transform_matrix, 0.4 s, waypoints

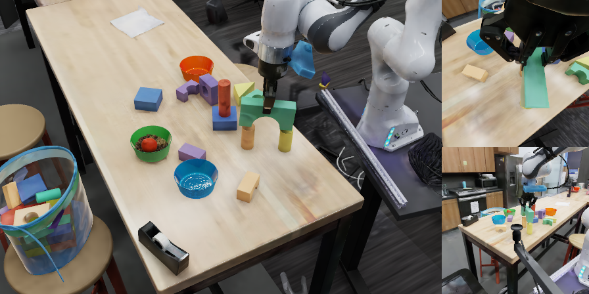R 430 50 155, 4 -1 -100, -37 -93 -1, 31. Camera 865 1011 986, -22 -69 -69, -96 30 0
matrix: 0.929 -0.368 0.040 0.430 -0.368 -0.930 -0.010 0.050 0.041 -0.005 -0.999 0.155; gripper: 0.031

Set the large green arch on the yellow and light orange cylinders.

matrix: 0.925 -0.378 0.045 0.428 -0.378 -0.926 0.004 0.054 0.040 -0.021 -0.999 0.158; gripper: 0.000
